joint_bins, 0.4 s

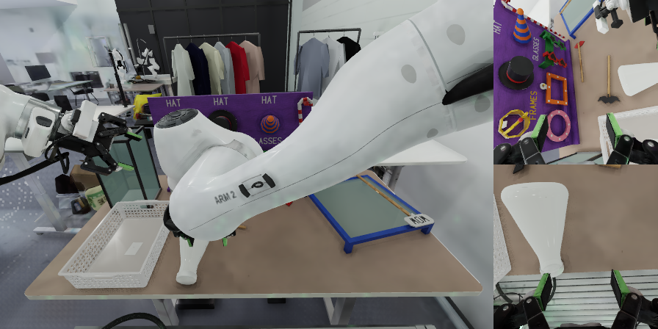R joints 40 8 22 -115 -14 126 72, 312 98 126, 17 0 -98, 0 -100 0, 76. L joints -57 -64 48 -152 12 145 93, 443 287 317, 42 -69 -59, -76 9 -65, 76. Camera -74 -17 558, 88 2 -48, 1 -100 -4

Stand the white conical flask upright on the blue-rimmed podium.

135 145 129 144 119 126 139 240 132 115 132 122 112 118 116 238
